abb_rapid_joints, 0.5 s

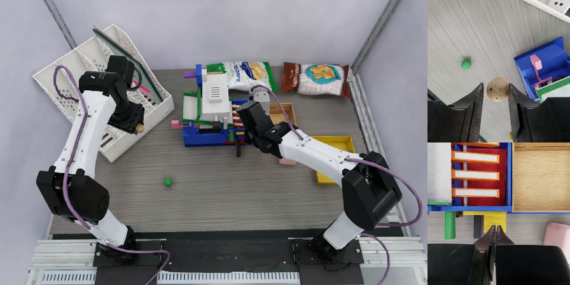R joints 39 94 66 -20 27 28, 362 -94 137, 74 2 -68, 1 -100 -2, 0. L joints -8 95 100 -82 -12 -77, 328 264 234, 24 17 -96, 92 -34 17, 29. Camera -140 21 964, 49 2 -87, -1 -100 -2
T_ROB_R: MoveAbsJ [38.9,93.9,65.9,-20.5,27.2,28.3], vmax, fine, tool0;
T_ROB_R: g_MoveTo 0.0;
T_ROB_L: MoveAbsJ [-8.2,95.0,99.6,-81.6,-11.7,-76.8], vmax, fine, tool0;
T_ROB_L: g_MoveTo 28.6;

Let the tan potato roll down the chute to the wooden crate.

T_ROB_L: MoveAbsJ [-14.4,107.5,118.1,-88.8,-12.2,-88.0], vmax, fine, tool0;
T_ROB_L: g_MoveTo 0.0;
